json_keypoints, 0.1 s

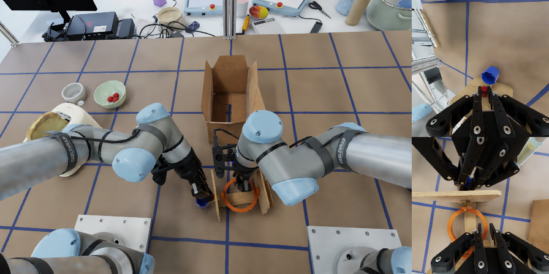R 251 -30 59, -2 14 -99, 99 16 0, 25. L 190 58 74, -41 -41 -82, 85 15 -50, 17. Camera 1 -2 775, 49 10 -87, 6 -100 -8
{"right": {"points": [253.6, -47.4, 177.8, 228.3, -34.0, 59.1, 273.0, -26.7, 59.0]}, "left": {"points": [239.1, 107.2, 172.1, 206.3, 60.6, 64.9, 174.4, 55.0, 83.6]}}

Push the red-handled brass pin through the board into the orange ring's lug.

{"right": {"points": [253.7, -47.5, 177.9, 228.6, -34.1, 59.2, 273.1, -26.8, 59.2]}, "left": {"points": [239.5, 106.3, 172.6, 213.2, 60.7, 61.6, 168.8, 52.9, 87.5]}}
